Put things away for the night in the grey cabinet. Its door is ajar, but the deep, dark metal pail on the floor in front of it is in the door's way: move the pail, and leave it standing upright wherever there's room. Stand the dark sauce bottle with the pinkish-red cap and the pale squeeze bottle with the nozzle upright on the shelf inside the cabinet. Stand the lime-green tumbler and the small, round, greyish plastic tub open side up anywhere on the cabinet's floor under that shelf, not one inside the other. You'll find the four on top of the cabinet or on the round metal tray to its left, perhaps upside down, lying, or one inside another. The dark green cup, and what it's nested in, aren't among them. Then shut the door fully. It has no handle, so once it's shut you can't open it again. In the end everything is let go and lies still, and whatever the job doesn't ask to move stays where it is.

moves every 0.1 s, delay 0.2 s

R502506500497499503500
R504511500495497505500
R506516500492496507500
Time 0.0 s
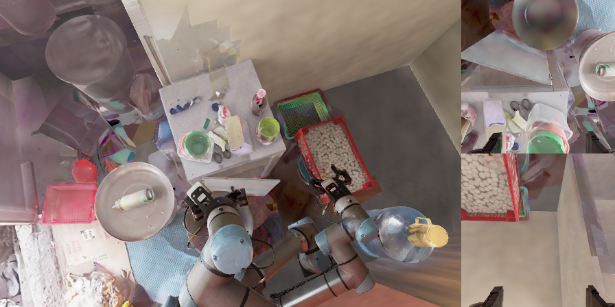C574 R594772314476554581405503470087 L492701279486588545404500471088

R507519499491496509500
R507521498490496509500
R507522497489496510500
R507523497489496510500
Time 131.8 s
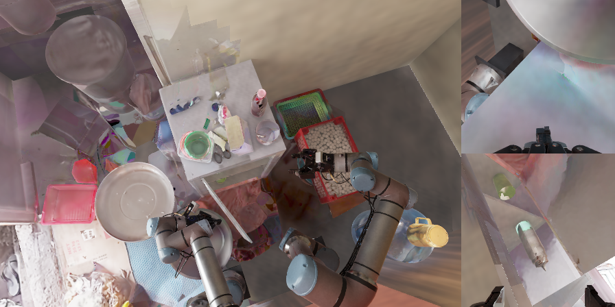C574 R563779320409540509472454416086 L492830262586551508462552576001

R500479515504502498500
R500479515504502498500
R500479515504502498500
R500480515504501499500
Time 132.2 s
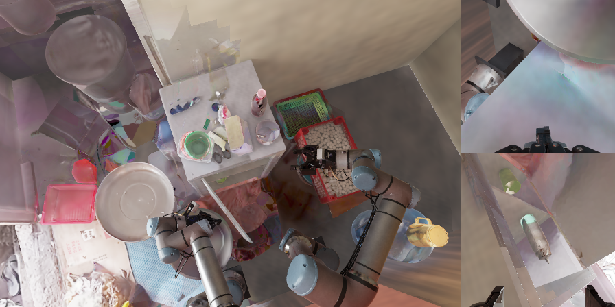C574 R564775323409540511470456415086 L492830262586551508462552576001

R499481515504501499500
R498481516504501499500
R497481516505501499500
R497481516505501499500
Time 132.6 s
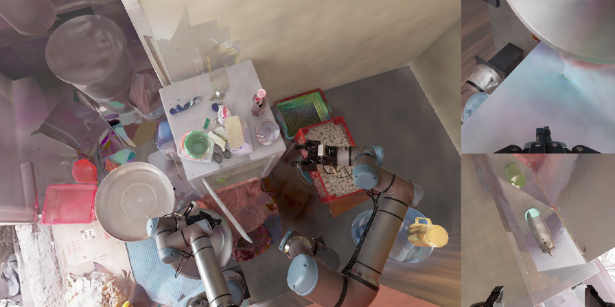C574 R564769327410541514468460414086 L492830262586551508462552576001

R496480516505501499500
R496480516505501499500
R496480517505501499500
R496481516504501499500
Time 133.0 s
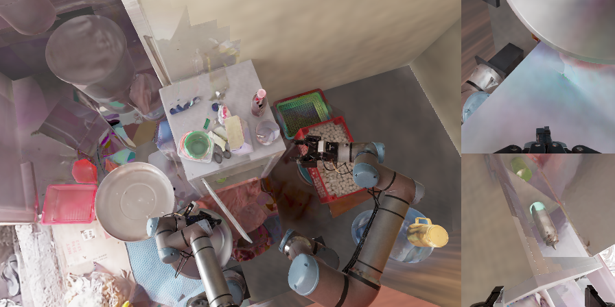C574 R563766330410541516467463413086 L492830262586551508462552576001

R496482516505500500500
R495482517505500500500
R494482517505500500500
R494482518505500500500
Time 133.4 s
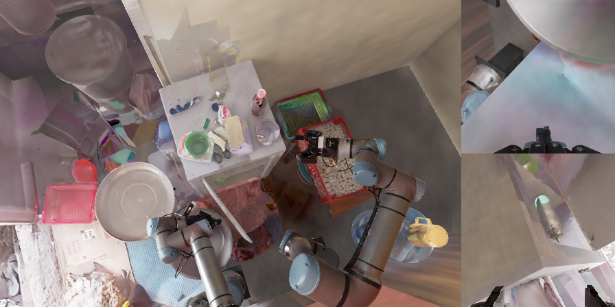C574 R562761334411541518466467412086 L492830262586551508462552576001

R493482518505500499500
R493482518505500499500
R493482518505500499500
R494483517505500500500
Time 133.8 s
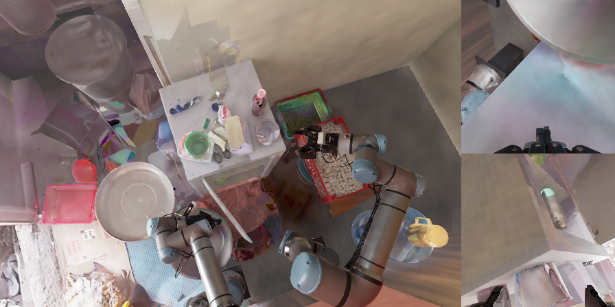C574 R561757338411541520466470411086 L492830262586551508462552576001

R493484517505500500500
R493485518505499500500
R492486519505499500500
R492486519506499500500
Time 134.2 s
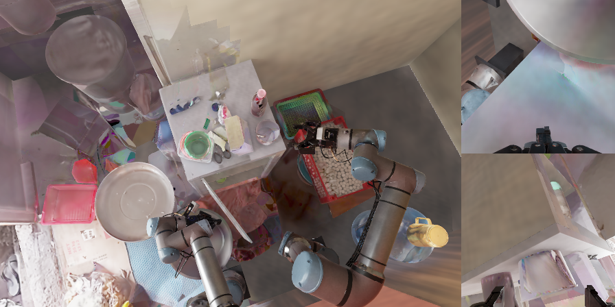C574 R559752342411540522466474409086 L492830262586551508462552576001

R491486520506499500500
R491486520506499500500
R491486520506499500500
R492486519505500499500
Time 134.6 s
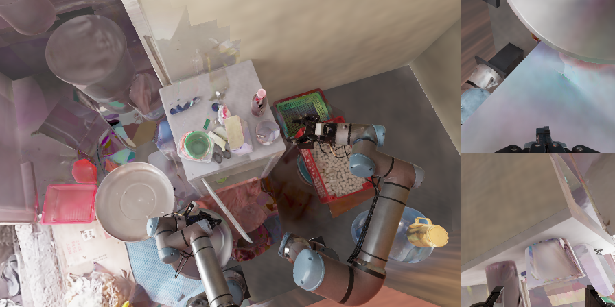C574 R557749347411539523467478408086 L492830262586551508462552576001

R491487519505499499500
R491488520506499499500
R490489520506499500500
R490490521506499500500
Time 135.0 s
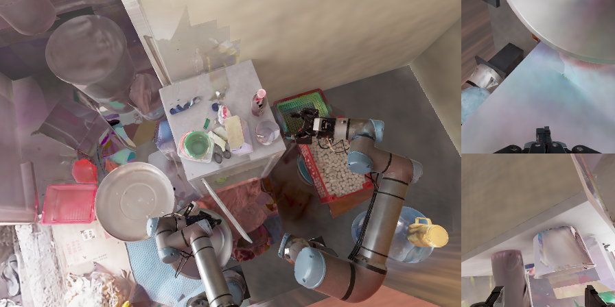C574 R555746352411538524467483407086 L492830262586551508462552576001

R490491521506499500500
R490491520506499500500
R491492518506499500500
R492493517505499500500
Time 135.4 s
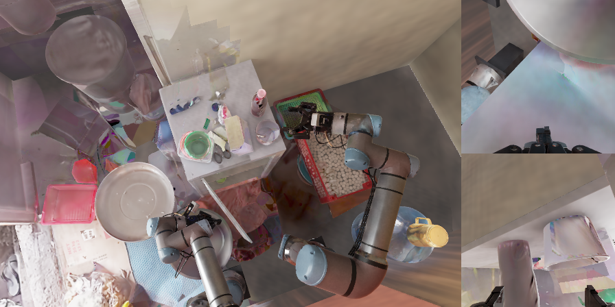C574 R553744356411538525468487406086 L492830262586551508462552576001

R493494515504499500500
R493495513504499500500
R494495512504499500500
R494496511504499500500
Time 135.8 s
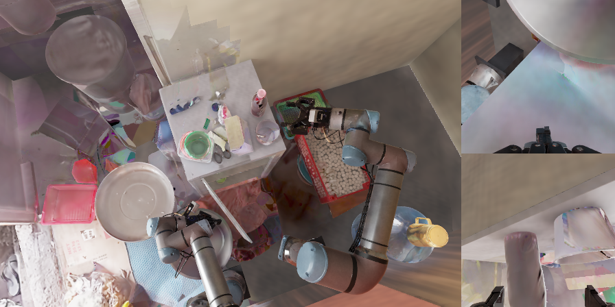C574 R551742360411536526469491405086 L492830262586551508462552576001

R494496511503499500500
R495497510503499500500
R495497509
R495498508503500500500
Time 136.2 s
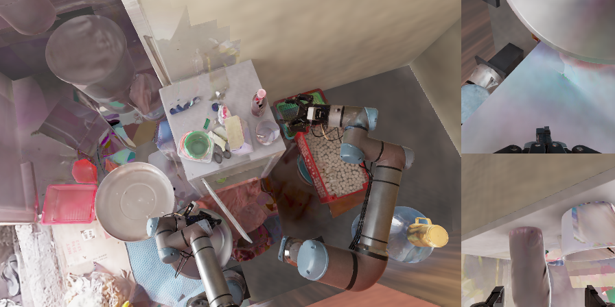C574 R550741363410536526470494405086 L492830262586551508462552576001

R496498507
R496498507
R497499506502499500500
R497500505
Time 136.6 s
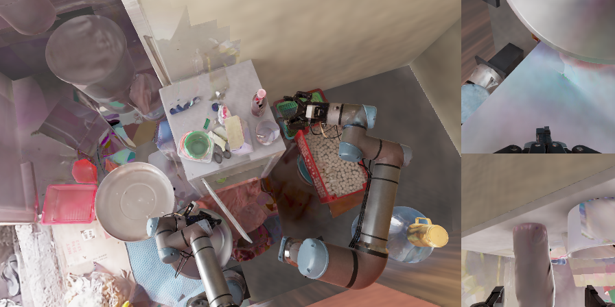C574 R549741365410535527470496405086 L492830262586551508462552576001

R497499505
R497498504
R497499504
R498499504502500500500
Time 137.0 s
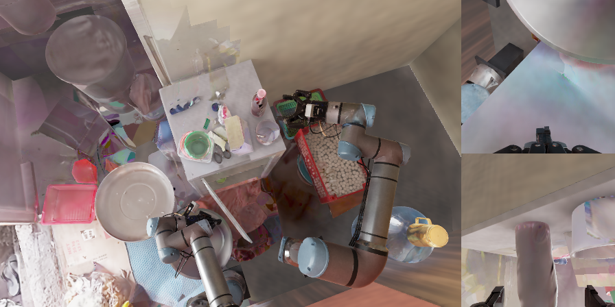C574 R548741366410535527470497405086 L492830262586551508462552576001

R498499504
R498499504
R498499504
R497500504
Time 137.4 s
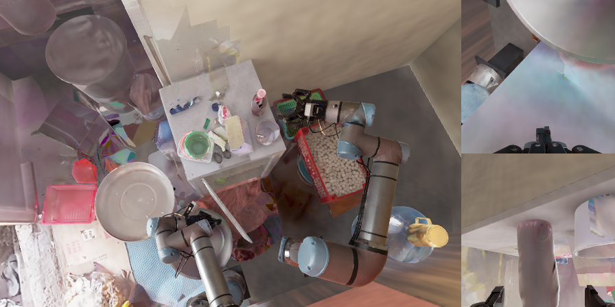C574 R548740367410535527470498405086 L492830262586551508462552576001

R497500504501499500500
R497499504
R498499504
R499499503
